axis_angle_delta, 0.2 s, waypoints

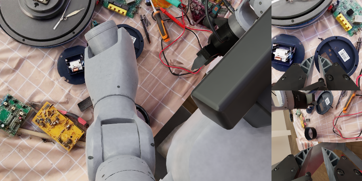R 118 -149 183, 11 63 -76, -14 -75 -64, 26. L 340 -39 32, 20 -7 -98, -31 -95 0, 10. Camera 87 112 1139, 11 -11 -99, -73 -68 0

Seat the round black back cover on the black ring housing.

right position: 0.0 0.0 0.0; rotation: 0.33 -0.86 0.38 0.1; gripper: 2.6
left position: -0.1 -0.1 0.0; rotation: -0.02 0.24 -0.97 0.4; gripper: 0.0
